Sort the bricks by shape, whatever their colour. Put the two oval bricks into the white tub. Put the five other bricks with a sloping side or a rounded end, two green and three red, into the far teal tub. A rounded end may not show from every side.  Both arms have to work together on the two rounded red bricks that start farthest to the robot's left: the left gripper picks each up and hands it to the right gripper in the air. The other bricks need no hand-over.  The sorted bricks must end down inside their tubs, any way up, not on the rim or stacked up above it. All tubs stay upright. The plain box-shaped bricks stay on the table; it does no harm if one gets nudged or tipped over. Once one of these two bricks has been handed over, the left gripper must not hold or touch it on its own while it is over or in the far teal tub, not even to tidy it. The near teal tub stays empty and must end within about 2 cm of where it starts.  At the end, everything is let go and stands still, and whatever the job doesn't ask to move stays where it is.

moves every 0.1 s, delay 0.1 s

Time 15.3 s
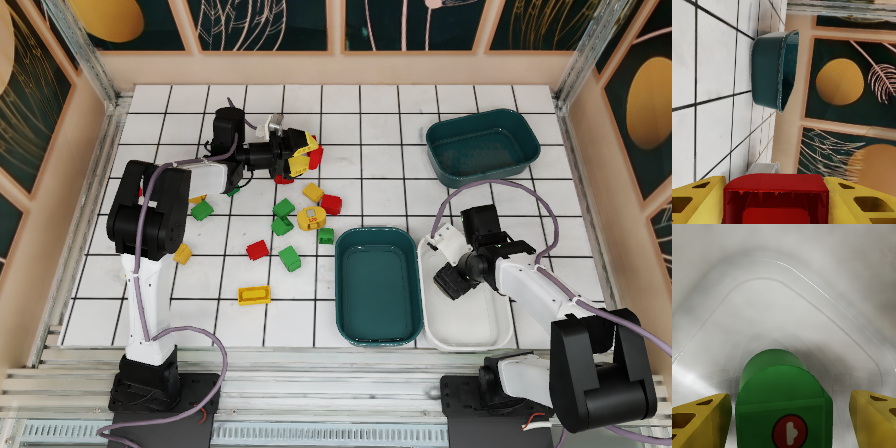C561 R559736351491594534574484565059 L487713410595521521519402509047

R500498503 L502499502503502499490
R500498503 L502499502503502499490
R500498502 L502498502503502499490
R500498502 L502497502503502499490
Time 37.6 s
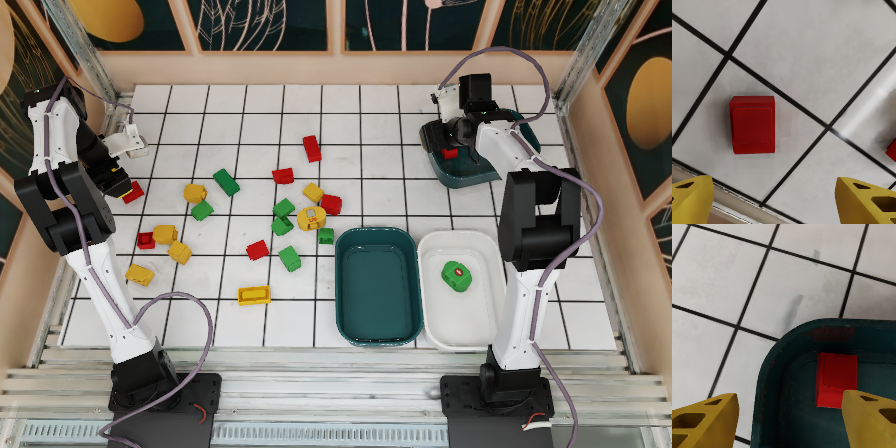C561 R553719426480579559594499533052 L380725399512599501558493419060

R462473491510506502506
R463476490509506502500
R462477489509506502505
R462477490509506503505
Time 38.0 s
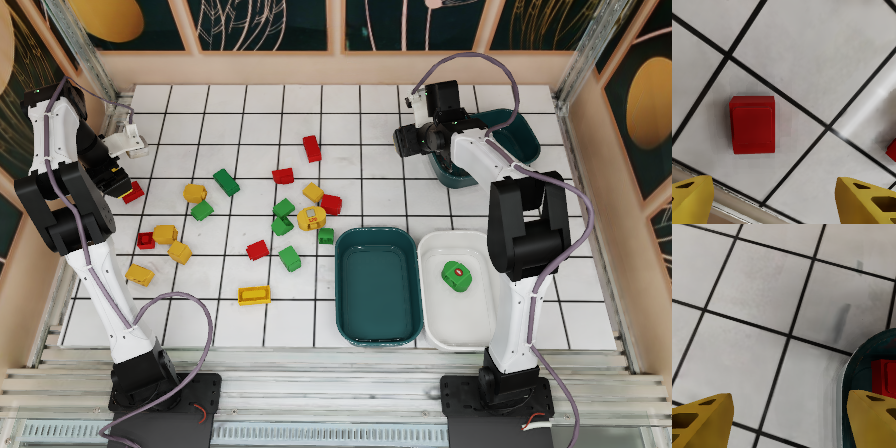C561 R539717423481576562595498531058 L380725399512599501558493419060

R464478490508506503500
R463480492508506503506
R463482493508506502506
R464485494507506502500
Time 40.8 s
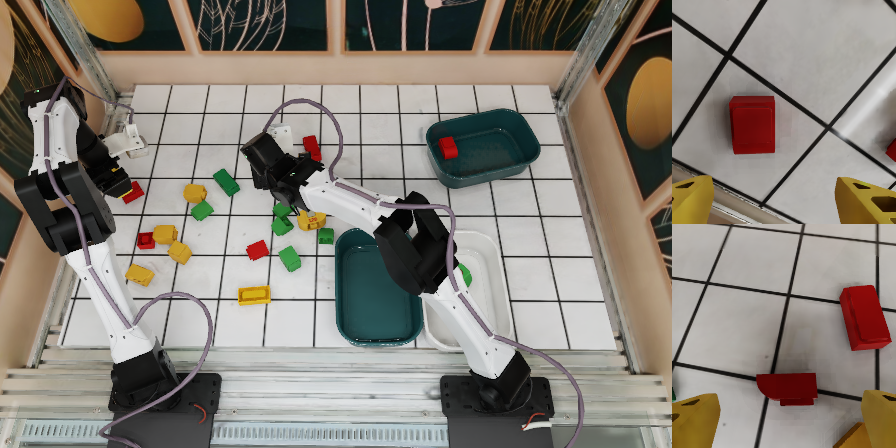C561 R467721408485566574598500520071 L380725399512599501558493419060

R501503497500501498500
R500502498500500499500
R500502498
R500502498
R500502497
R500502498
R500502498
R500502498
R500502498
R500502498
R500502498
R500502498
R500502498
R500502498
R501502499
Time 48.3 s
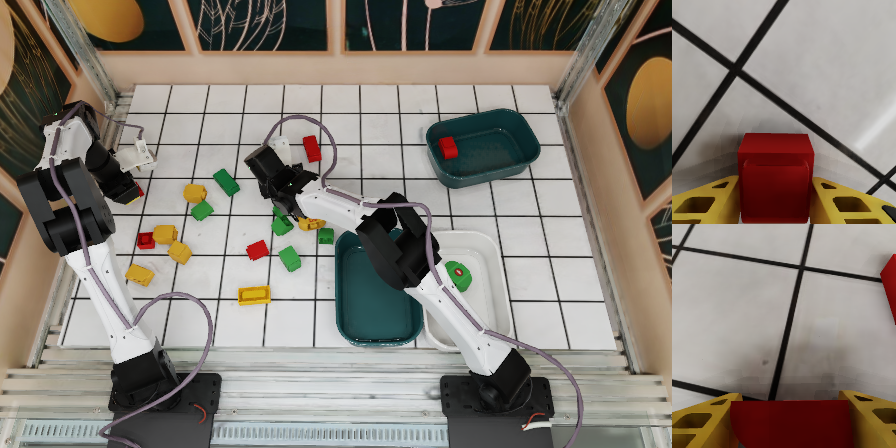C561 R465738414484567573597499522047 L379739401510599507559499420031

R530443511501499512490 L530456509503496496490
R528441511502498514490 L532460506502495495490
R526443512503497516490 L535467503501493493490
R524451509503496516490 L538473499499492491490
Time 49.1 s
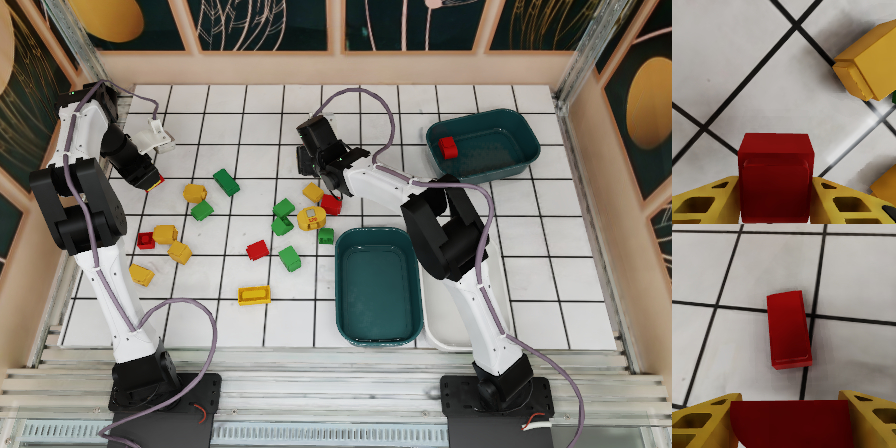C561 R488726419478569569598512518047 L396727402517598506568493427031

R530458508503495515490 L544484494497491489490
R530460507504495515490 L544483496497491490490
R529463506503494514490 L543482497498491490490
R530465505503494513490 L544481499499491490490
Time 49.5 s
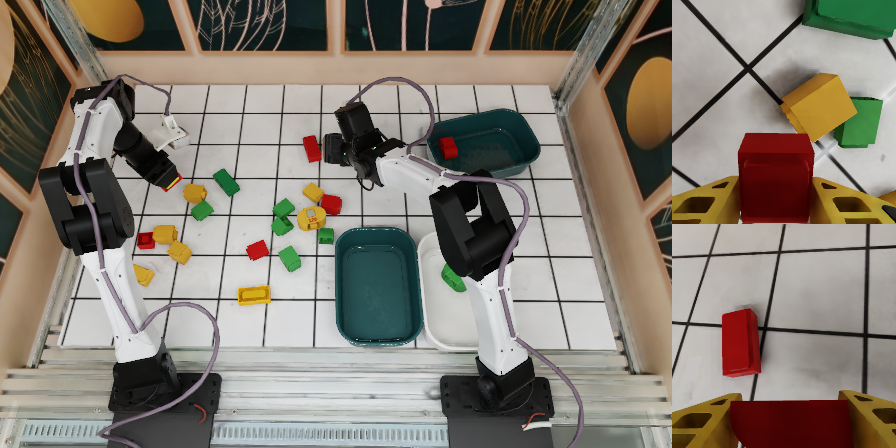C561 R502721422474569568596521516047 L407725401523597503573485433031

R530465505502494513490 L544481500499491490490
R531466503502494513490 L543481501500491490490
R532468502501494513490 L543482503501491489490
R533472499500494512490 L543481505502490489490
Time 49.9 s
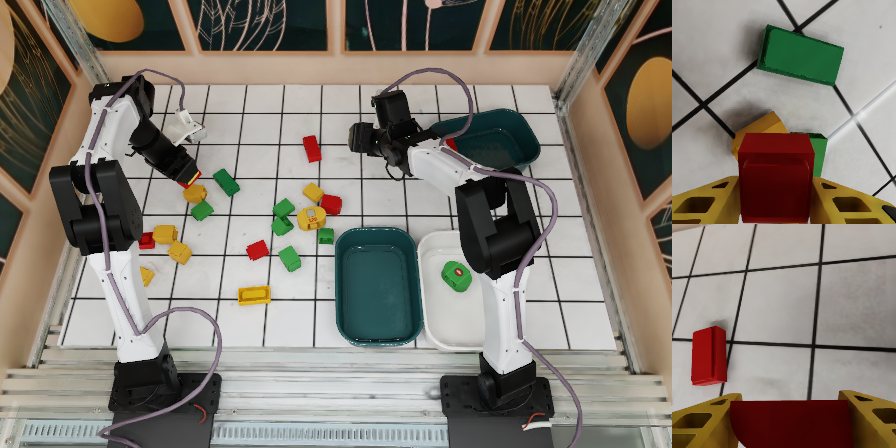C561 R516718425469568566594530514047 L418722401529596503577478440031

R532474496498494511490 L541481510504491490490
R531473497499494511490 L543481511504491490490
R529470498500494511490 L544481509504491489490
R526465501502493511490 L543481507503491489490
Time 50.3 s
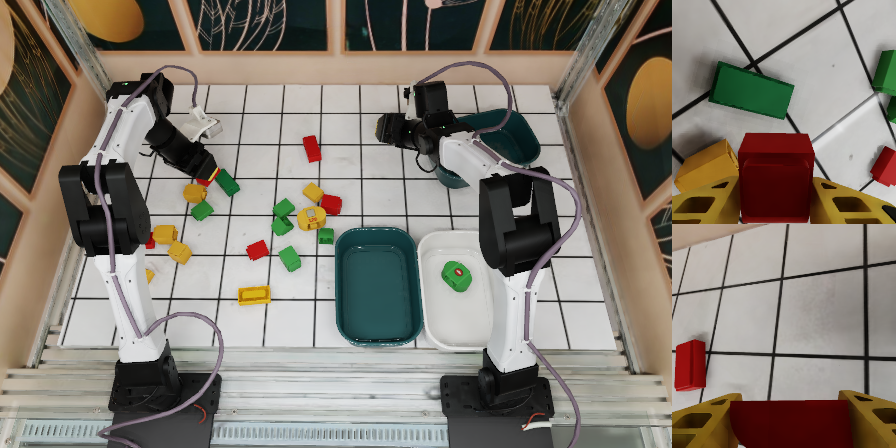C561 R530716428464568564592538511047 L430719401535594504580472448031

R526470502501493512490 L542480507503491489490
R527475503500494512490 L543479508503491489490
R527483503498494512490 L542479507503491489490
R529489502497494511490 L544479507503492489490
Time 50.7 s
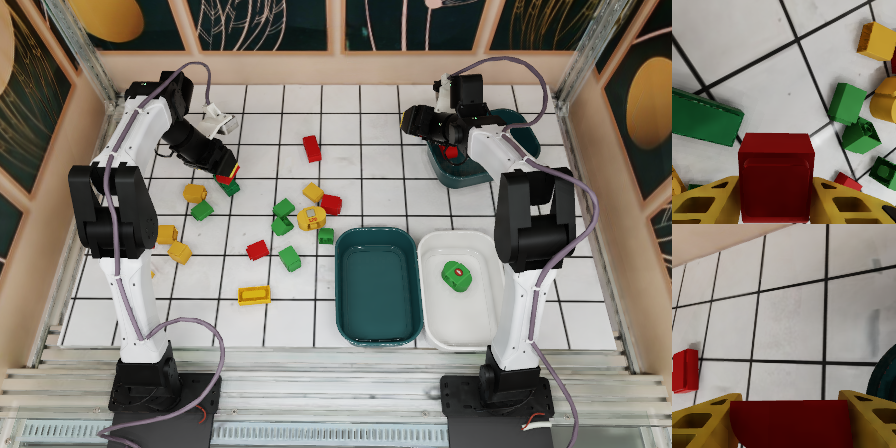C561 R542713430459566563588546508047 L441717400541591505583465456031

R530493502496493512490 L544479507503492488490
R529499501495493512490 L543479508503492488490
R530500500495494512490 L543480507503492488490
R530498500495494512490 L543479507503491488490
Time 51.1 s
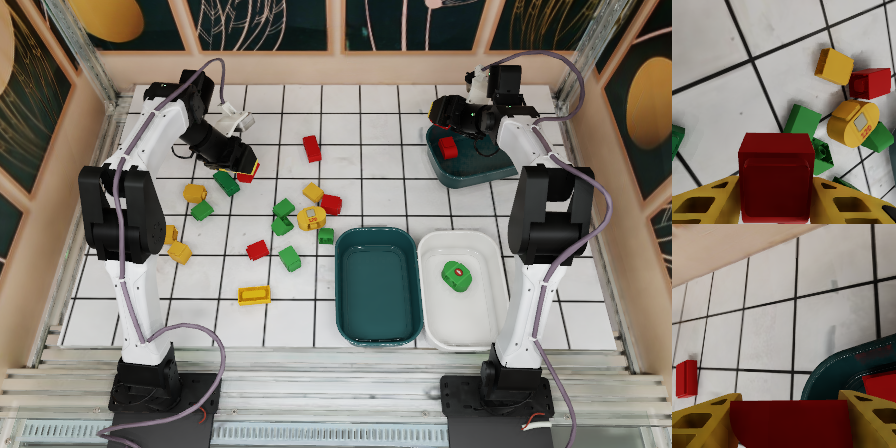C561 R557711434455564562584554506047 L452715400547588505583458464031

R528496500496493513490 L543479507504492488490
R520507500496493514490 L548479508504491487490
R511521497496493515490 L551481509503490487490
R499524494496493513490 L543483510504492489490
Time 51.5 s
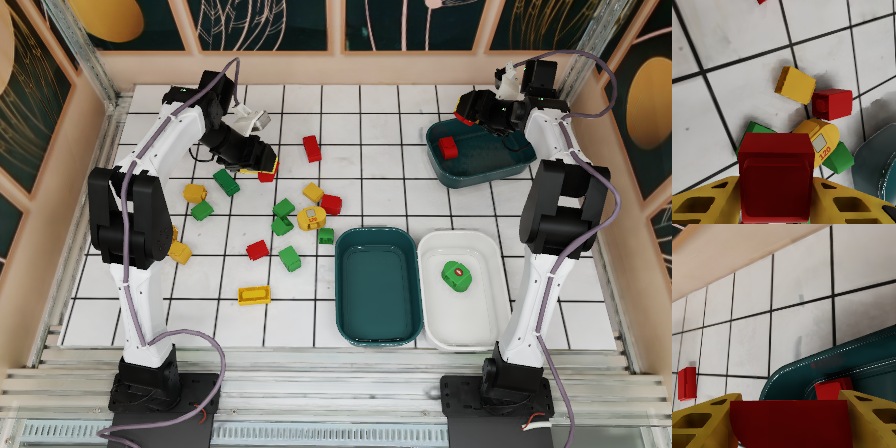C561 R569712436450562560579561503047 L463713399552585507583452473031

R491529496497494512490 L542484511504491489490
R489528498498496510490 L541485511504491489490
R490528500499498509490 L540485511504491489490
R492527499499498508490 L540484509505493489490
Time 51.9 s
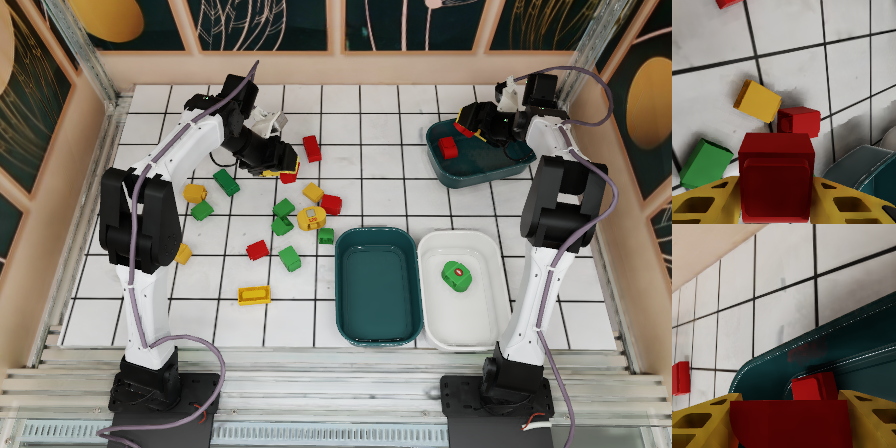C561 R570722436445561556575566501047 L474714399555583509583447483031

R492521499500498508490 L536483509505495489490
R492514499501498507490 L532483509506496490490
R492509499501497507490 L528482509506497490490
R492507498501497506490 L524484508506498491490
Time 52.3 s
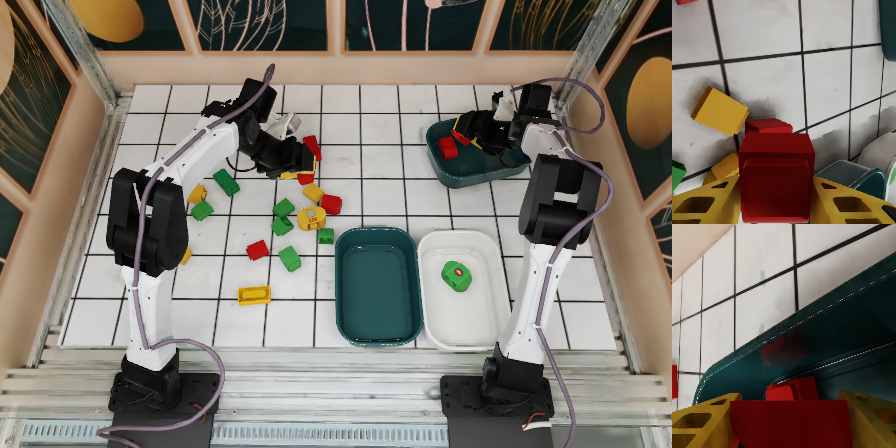C561 R570729437444561556574568499047 L483714398558581512581443489032

R492506497501497506490 L518484507507500492490
R492502497501497506490 L514483507507501493490
R492501497501497505518 L511485505506501495490
R492502497501498505518 L509485503505502495490
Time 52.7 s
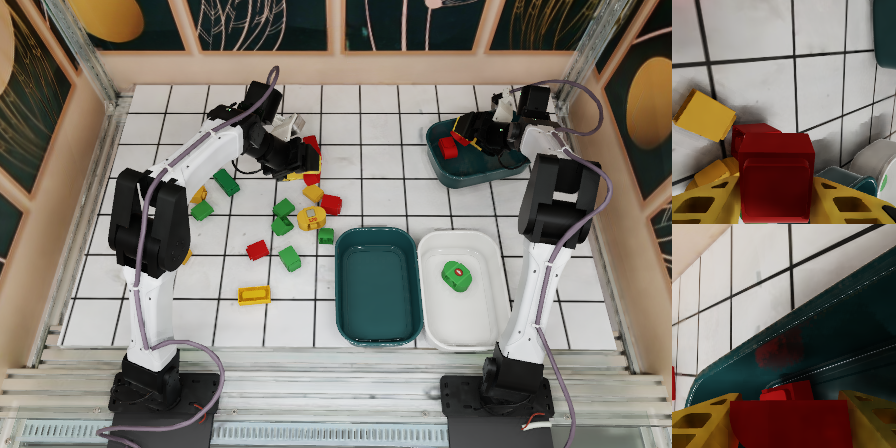C561 R570730437444561556573568499047 L485715399559579513580441492032

R493502497500498504516 L507487501503502496490
R493502497500498503500 L505489499502502497490
R493503497500498503500 L504491497501501497490
R493503497500498503500 L504490498501501497490
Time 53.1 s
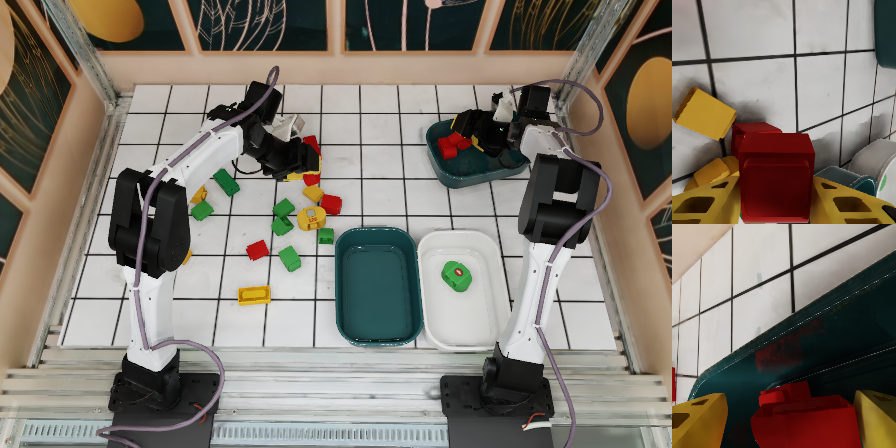C561 R570730438444561556573568499064 L485715398559580512581441493032

R493503497500498503500 L504490499502501497490
R493503497500498503500 L505489500502502497490
R494503497500498503500 L505489501503502497490
R495503497 L505489501503502496490
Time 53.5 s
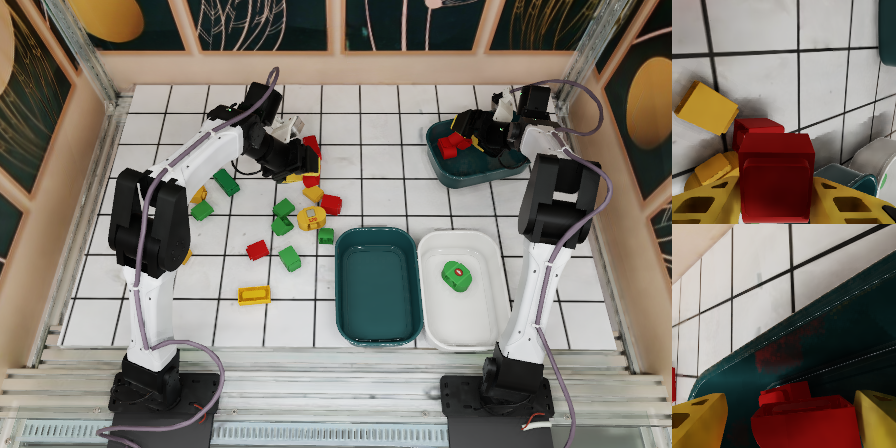C561 R570730438444561557573568499064 L485715397559580511581441494032

R495503497 L506488502504502496490
R495504497 L506488502504502496490
R495504497499499503500 L506488502504502496490
R496503497 L506488502504502496490
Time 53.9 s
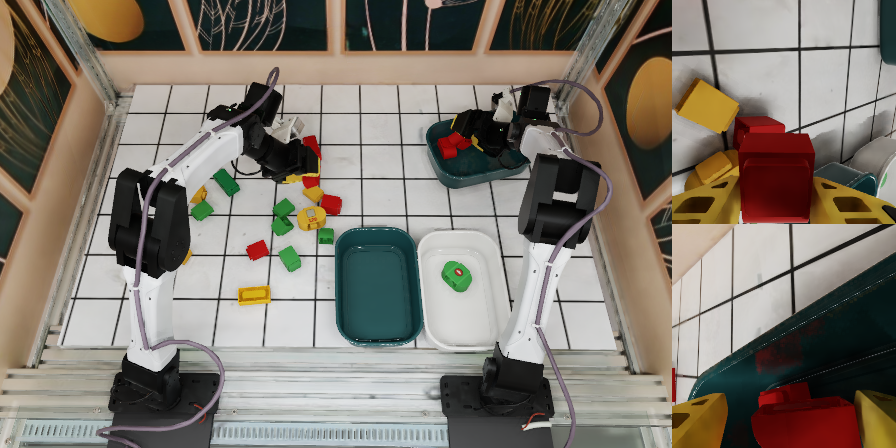C561 R570730438444561557573568499064 L485715397559580511581442495032

R496502497 L506488502504502496490
R496501497 L505489503504501497490
R496501497 L504490503504501497490
R496501498 L504492503503501498490
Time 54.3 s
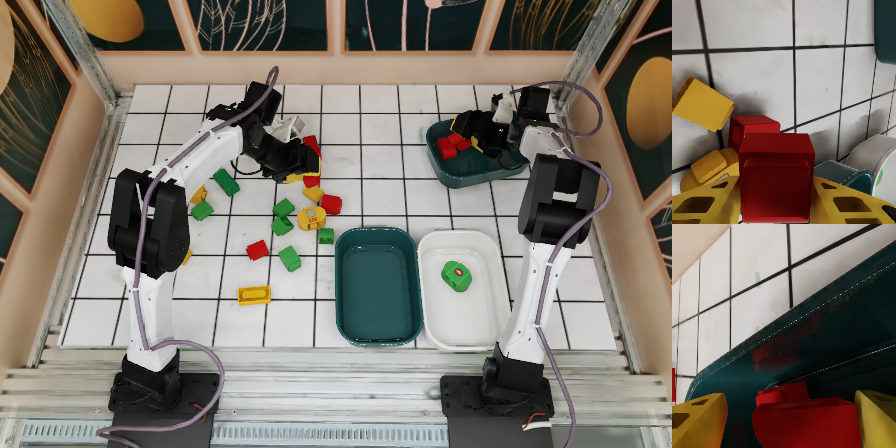C561 R570731437444561556573569498064 L485714397560579510580440494032

R497500498 L503495503503501498490
R497500498 L503496504503501499490
R497500498 L503496504503501499490
R497500498 L503496504503501499490
R497500498 L502496504503501499490
R497500498 L503496504503501499490
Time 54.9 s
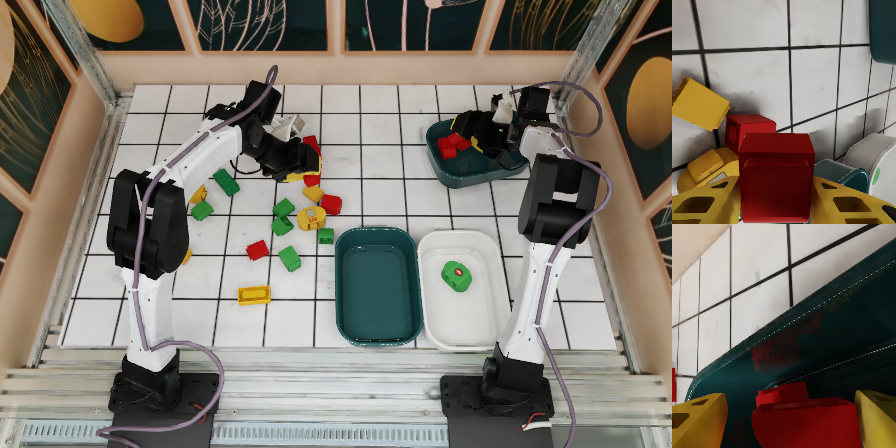C561 R570731437444560556572569498064 L485713397561579511580440494032

R497501498 L503496504503501499490
R498500499 L503496504503501499490
L503496504503501499490
L503496504503501499490
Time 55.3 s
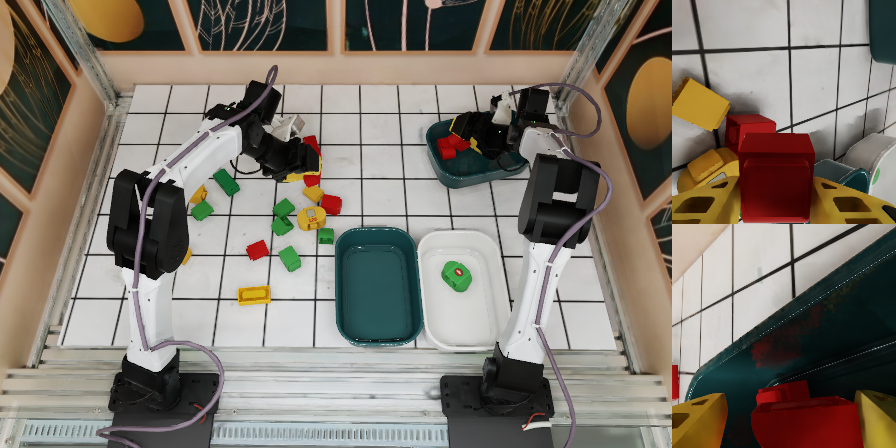C561 R570731437443560556571570499064 L485713397561579511580440494032

L503496504503501499490
R503477499502499499500 L502497504
R506455498504499499500 L502497503
R506437495510494498500 L502498502
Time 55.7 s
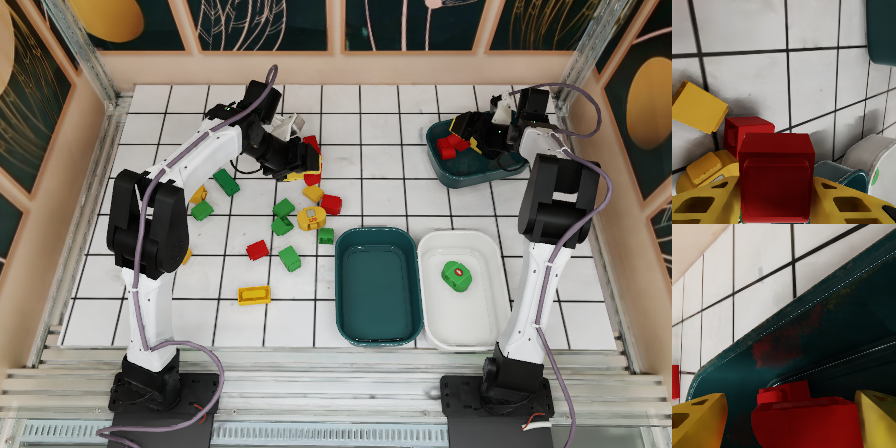C561 R569731437442560555571570498064 L486713397561578511579439493032

R506419494518488497500 L501498502
R507421497519490497500 L501498501
R500422496522488497500 L501498501
R489430492522485497500 L501498501
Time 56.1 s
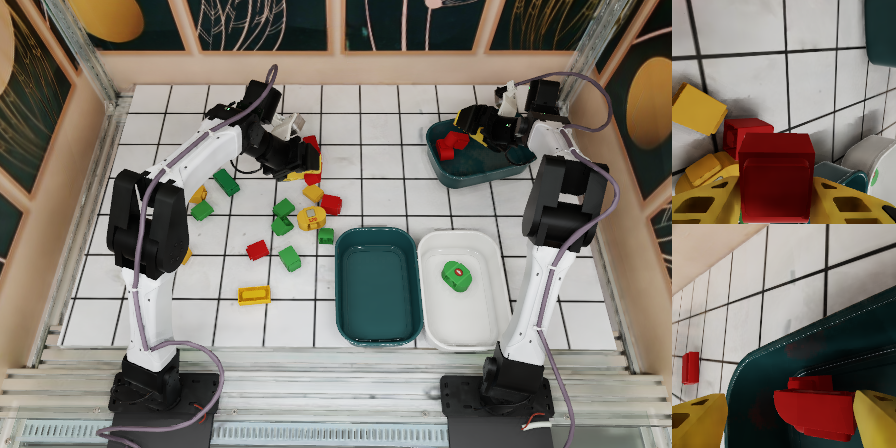C561 R570720435438555556571570509064 L486713398561578512579439493032

R475442485523483497500 L501498501
R465450479523482498500 L501498501
R468458480521486498500 L501498501
R462461482523485498500 L501498501
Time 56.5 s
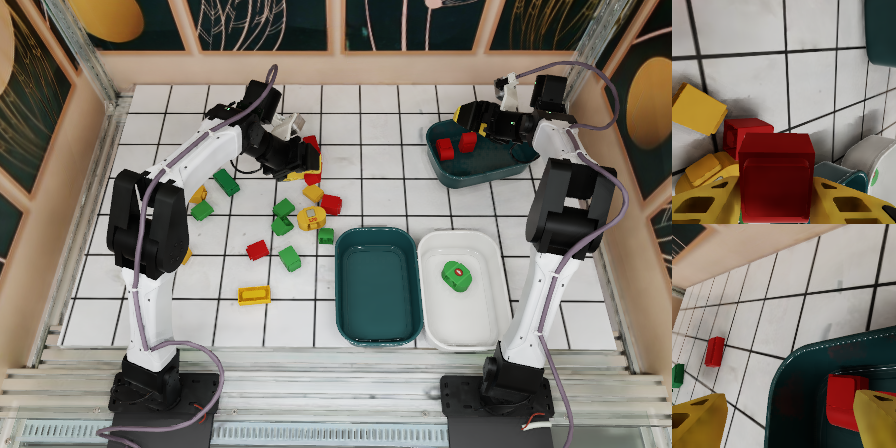C561 R565712431431548555568567528064 L486713398561578512579439493032

R460462483525485497500 L501498501
R465463484524487497500 L501498501
R464462484525487497505 L501498501
R463462483527486498505
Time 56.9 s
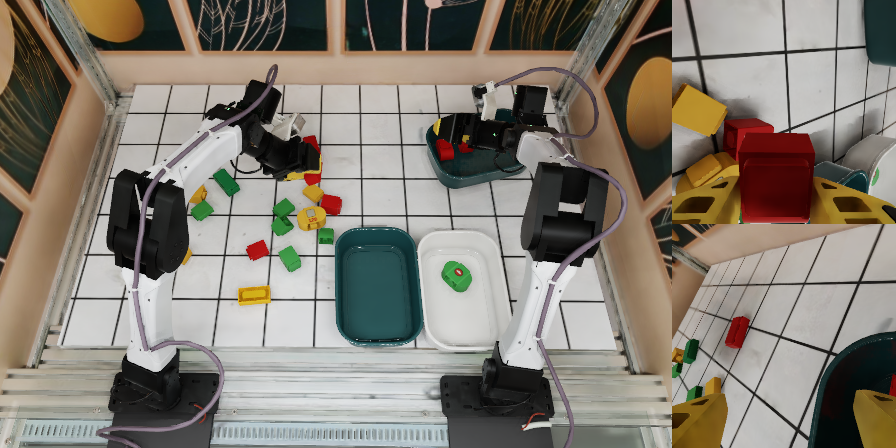C561 R553711425424541551564563545065 L486713398561578512579439492032

R467465484525487498500
R465466483526487498500
R463466482527487499500
R466467483526488499500
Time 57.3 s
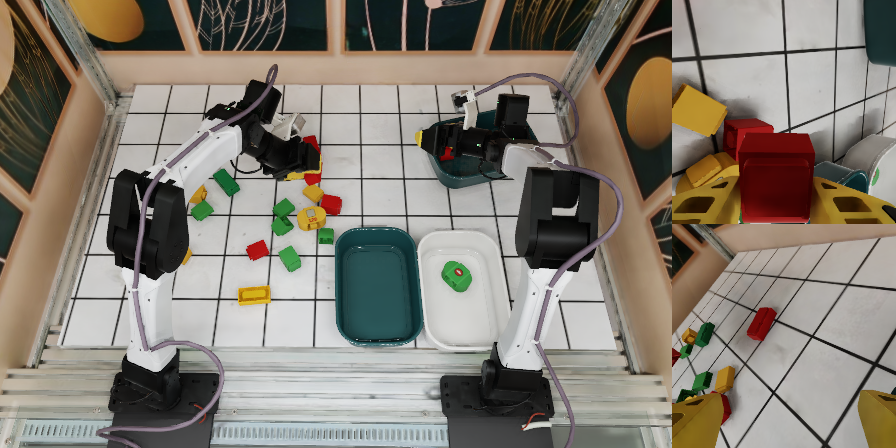C561 R543710419418534546557555561068 L486713398561578512579439492032

R464466483527487499505
R463466482528487499505
R467467483526488499500
R465468481526488499500
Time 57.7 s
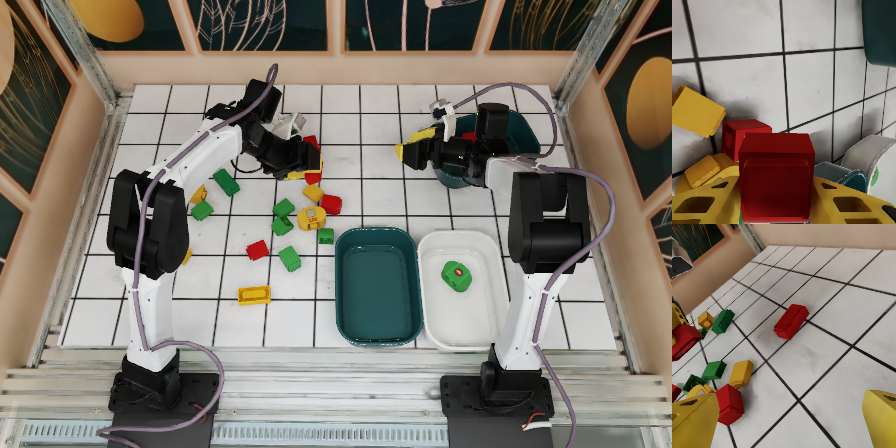C561 R531710413413528540549545575072 L486713398561578512579439491032

R464468481527488500500
R467470481525489500500
R465474481524488500500
R465477481524488500500
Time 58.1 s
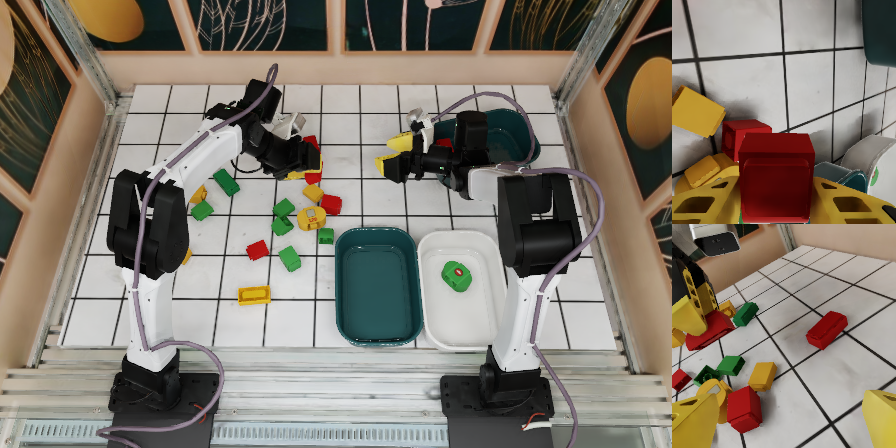C561 R520709407408522532538533586072 L486713398561578512579439491032

R464482480524488500500
R463488479522488500500
R465493481520489500500
R470497485518490500500
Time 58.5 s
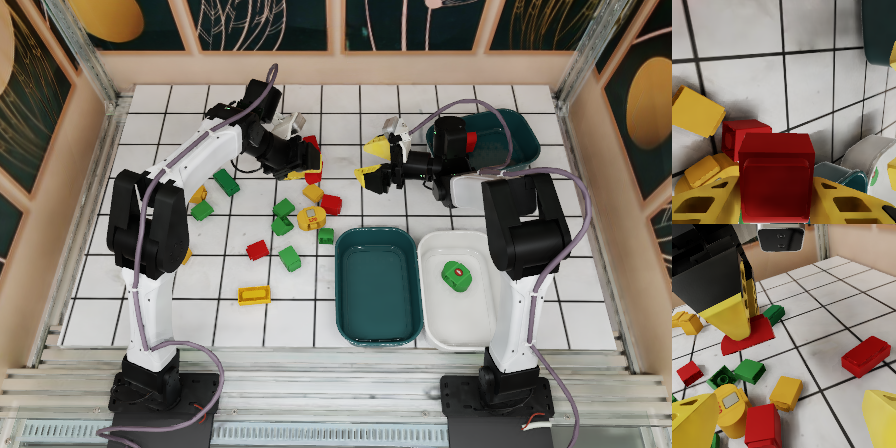C561 R508708401404518523526517595072 L486713398561578512579439491032

R477502489515492500500
R482507494512495499500
R485507498510497500500
R486505501509498500500
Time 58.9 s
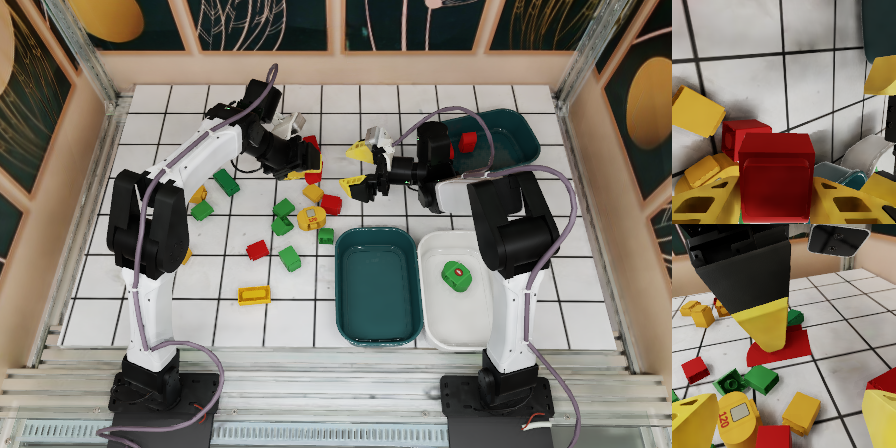C561 R501710397403516516518507598072 L486713398561578512579439491032

R488503503508499500500
R489500504508499500500
R489497506508500500500
R490496507508500500500
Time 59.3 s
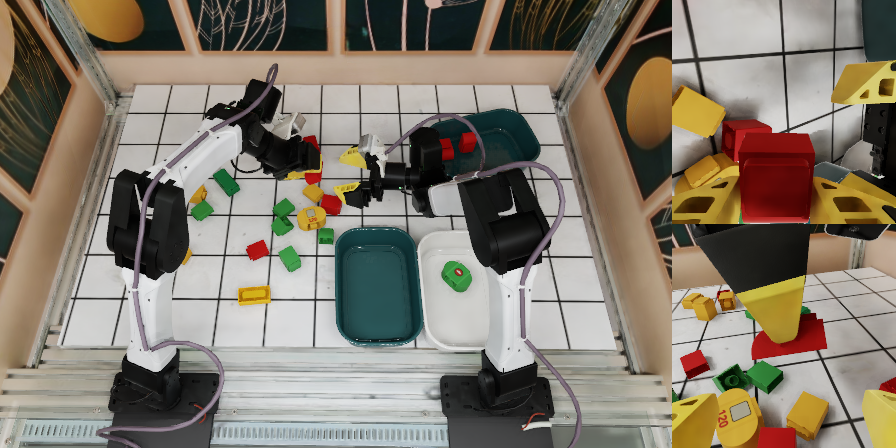C561 R498713396402516514515505599072 L486713398561578512579439491032

R492493508508501500500
R494491509507501501500
R495490507506501501500
R496491505505500501500
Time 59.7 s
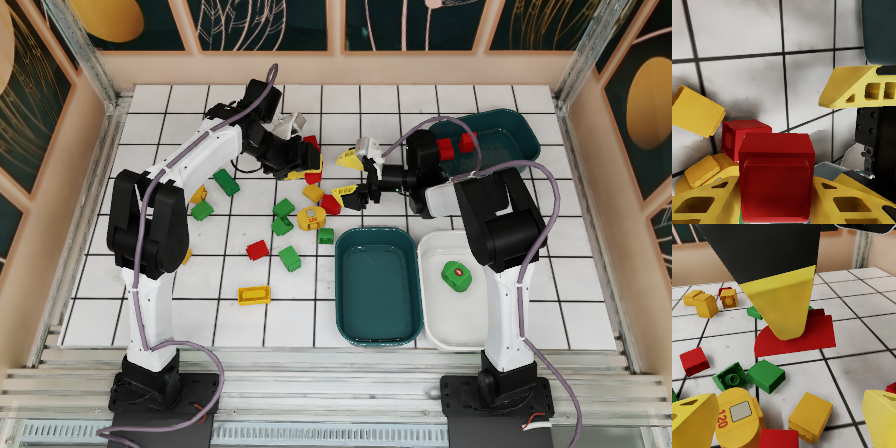C561 R497715395402515513514503599072 L486713398561578512579439491032

R496492504505500501500
R496492504505500500500
R496492504504500500500
R496493504504500500500
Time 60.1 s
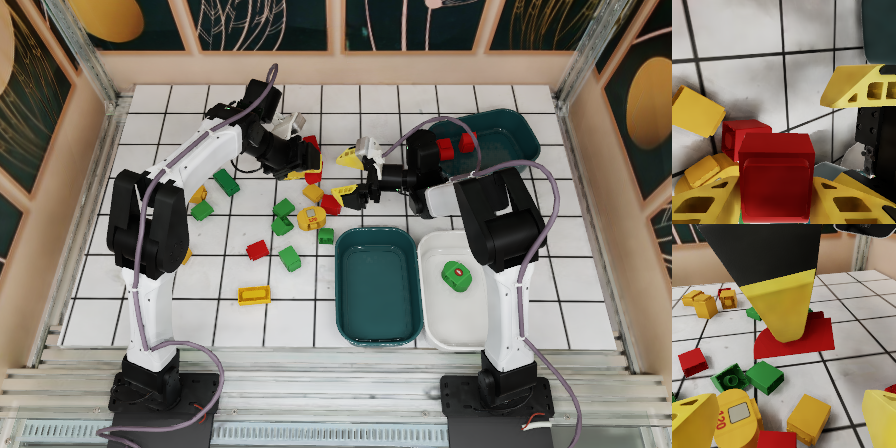C561 R496714395402515513514502599072 L486713398561578512579439491032

R496493504504500500500
R496492504504500500500
R496493504504500500500
R496493504504500500500
R496493504504500500500
R496493504504500500500
R496492504504500500500
R496493504503500500500
R497495504
R498496503
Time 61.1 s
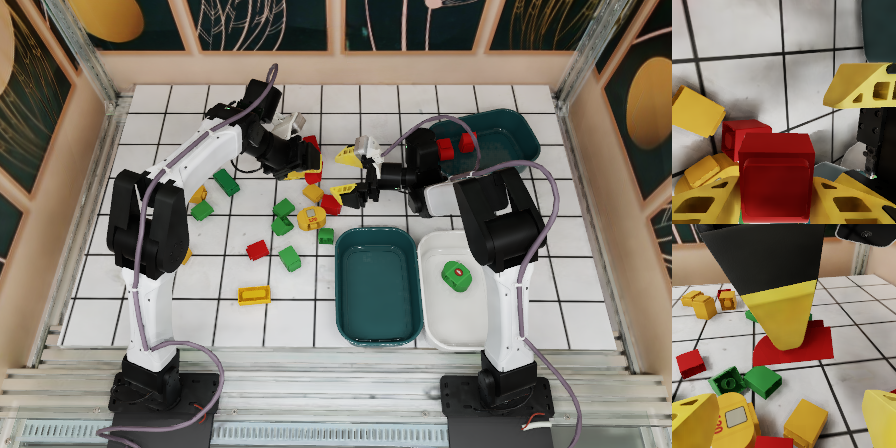C561 R496713396402514513513500599072 L486713398561578512579439491032

R498497503
R499497503
R499497502
R499498502
R499498502
R499498502
R499498502
R499498502
R499498502
R499498502
hold
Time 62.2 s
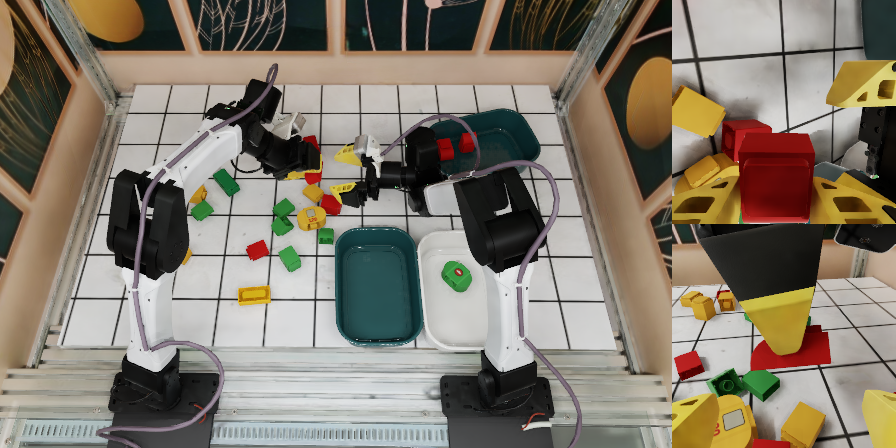C561 R496713396402514513513499599072 L486713398562578512579439491032

hold
hold
hold
hold
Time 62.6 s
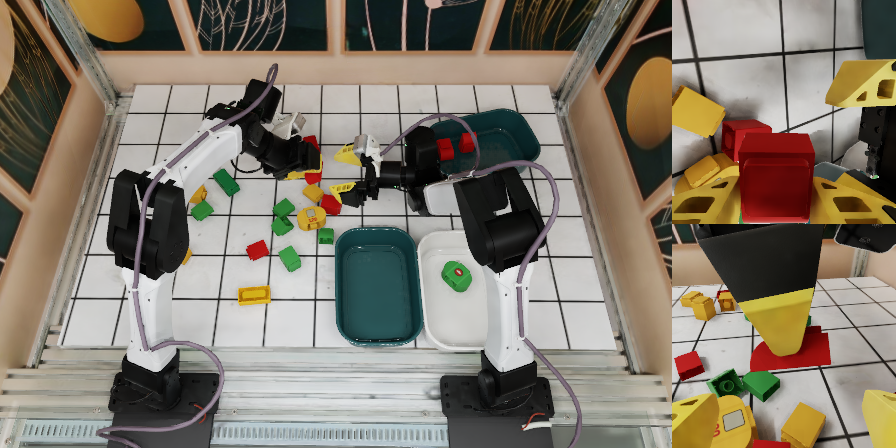C561 R495713396402514513513499599072 L486713398562578512579439491032

hold
hold
R491503503499500498500
R482506504498499496500
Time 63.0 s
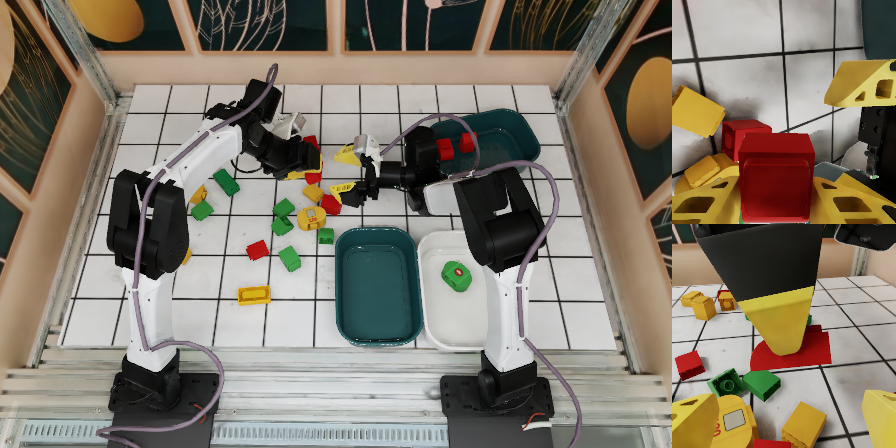C561 R495713396402515513513500599072 L486713398562578512579439491032

R484507504498499496500
R484512503497500497500
R488516504495501497500
R488515506496502497500
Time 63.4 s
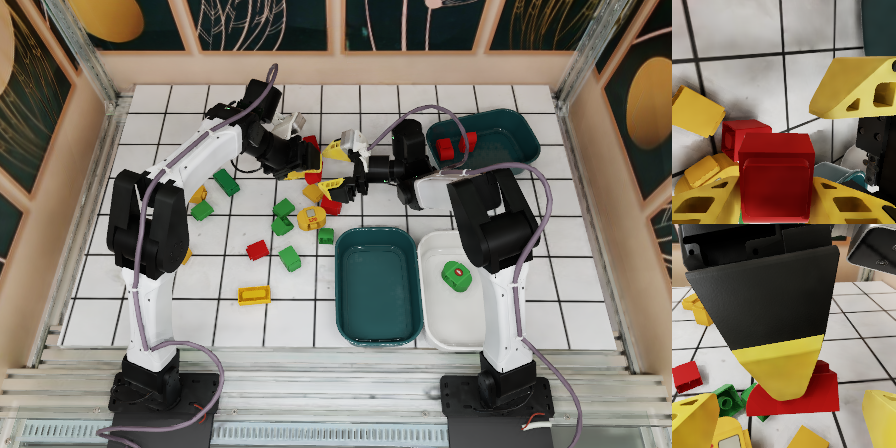C561 R489711397402516510510498600072 L486713398562578512579439491032

R488510505497502498500
R490508504499502499500
R492508505
R493508505499502500500
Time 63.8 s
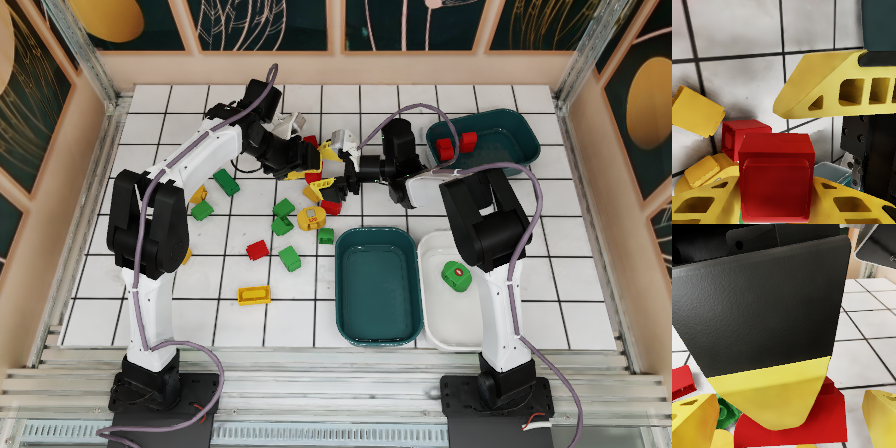C561 R485712398402517510510498600072 L486713398562578512579439491032

R495507505
R497506504
R499505504
R500505501500500501460
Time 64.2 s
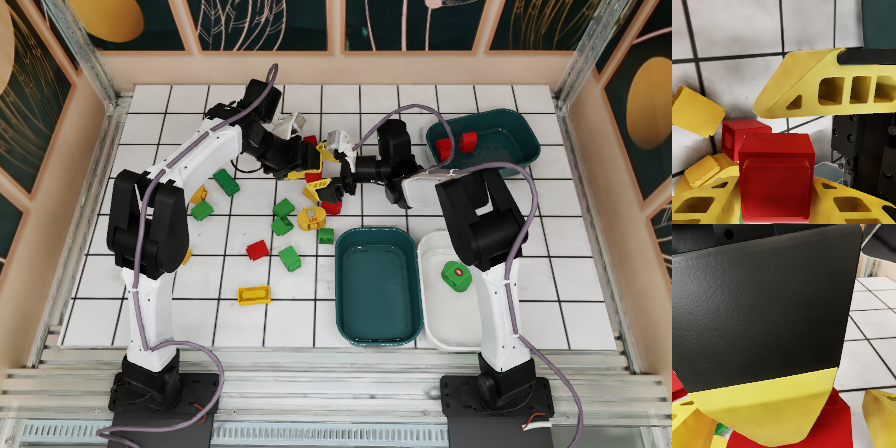C561 R483713398402518510510498600072 L486713398562578512579439491032

R500505498501498501460
R500505498501498501460
R500505498501498501460
R500505498501498501460
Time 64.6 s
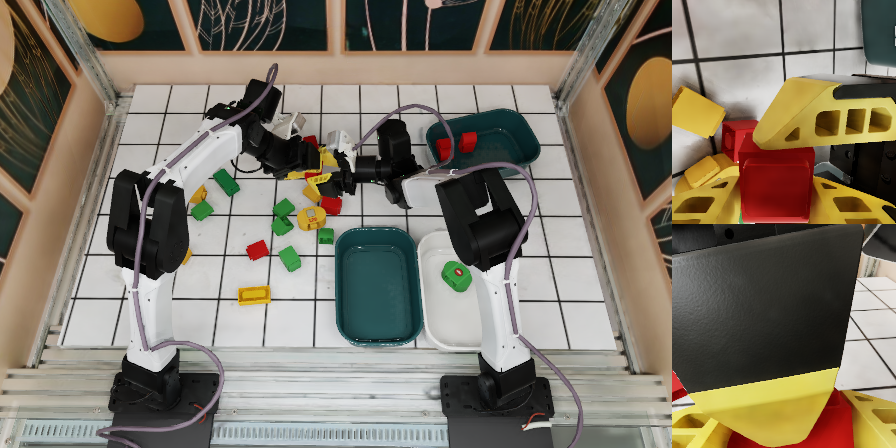C561 R483713398402518510510498600047 L486713398562578512579439491032

R500505498501498501460
R500505498
R500505498
R501505498
R500505498
R500504498
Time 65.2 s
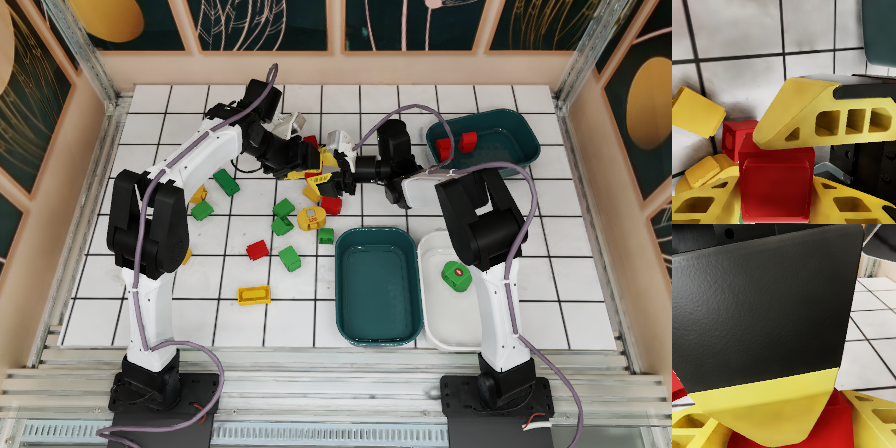C561 R483713398402517510510498600047 L486713398561578512579439491032

R501504498
R501504498
R501504498
R501504498
R501504498 L500500500499500500522
R501504498 L500500499499500500523
R501504498 L500500499499500499520
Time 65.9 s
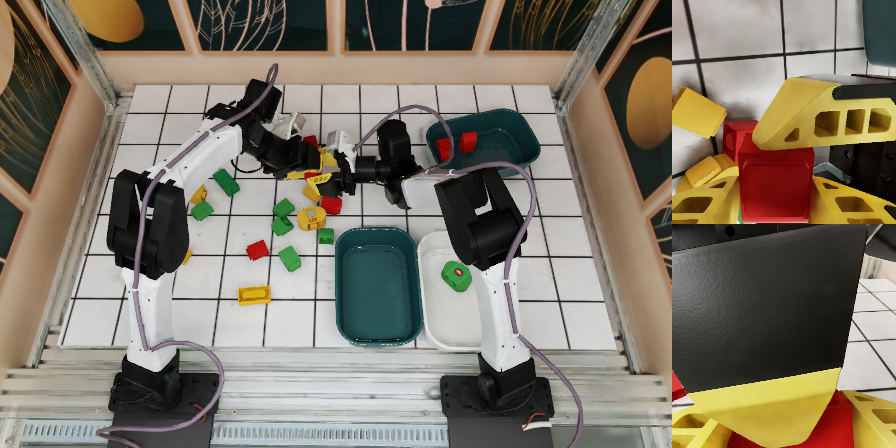C561 R483714398402517509509497600047 L486712398561578512579439491043

L499502499
R501495501 L499503499
R501495501 L498503499
R515489503499504499490 L489501493498499502500
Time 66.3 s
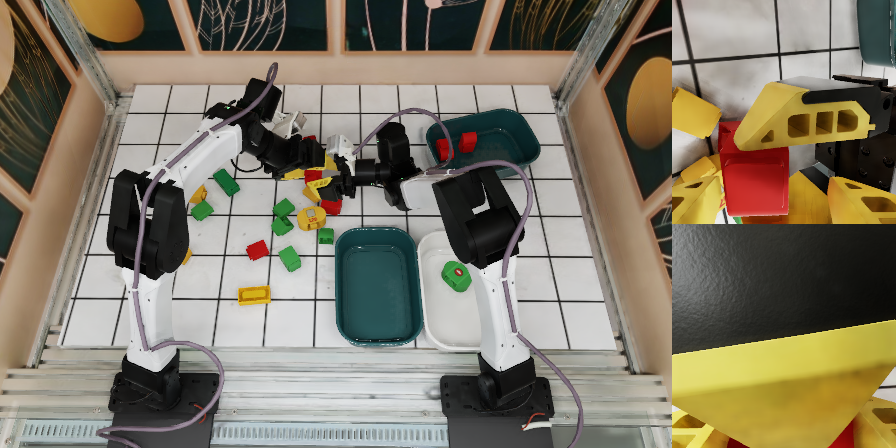C561 R483715397402517507507497600047 L486712398562577512578438491053

R529484504497507498490 L480499488496500504500
R526484501497506498490 L480499487496500504500
R536480506495511494490 L470501485497498507500
R539475510494514491490 L461505485498495510500
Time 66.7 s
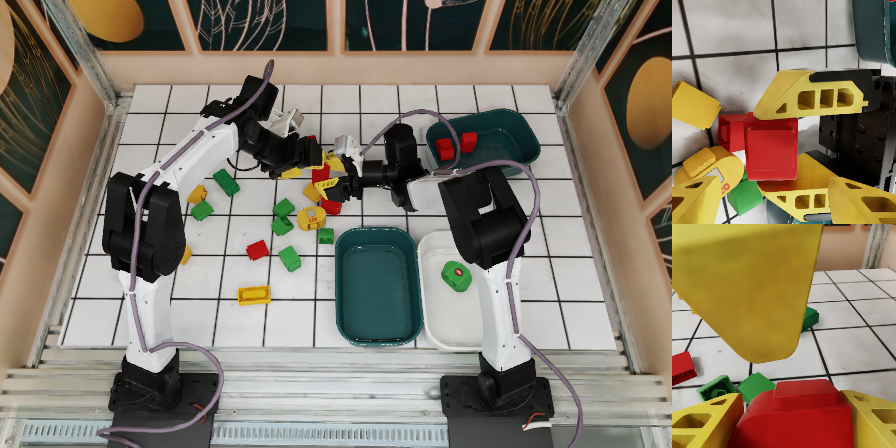C561 R488716398402519510510499600047 L485709397562577512578439490053

R533478507494513491490 L463510485497495511500
R538483511493515489490 L461511485498494512500
R542493512491516488490 L460512484498494512500
R544498512489516487490 L459514482498494512500
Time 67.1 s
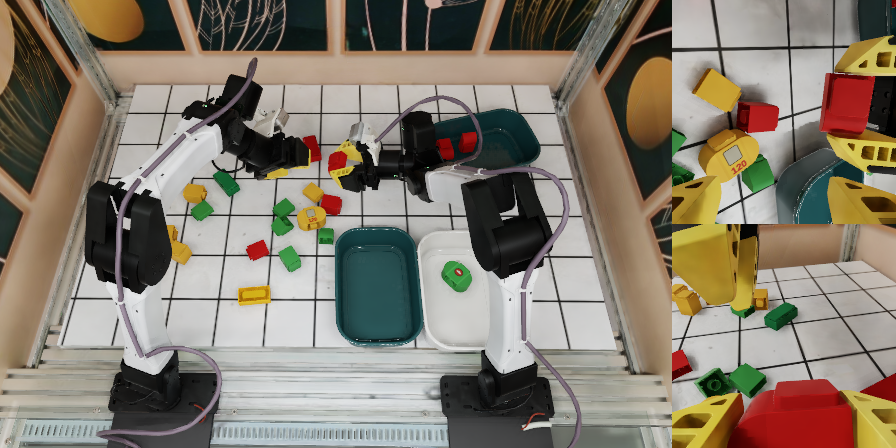C561 R497710400405525518519501598047 L477705394559579516581441492053

R548494514490517487490 L457512482498494512500
R549489515491517487490 L456512482499494512500
R544483515494516488490 L459514482498494512500
R546482514494516487490 L457515480498494512500
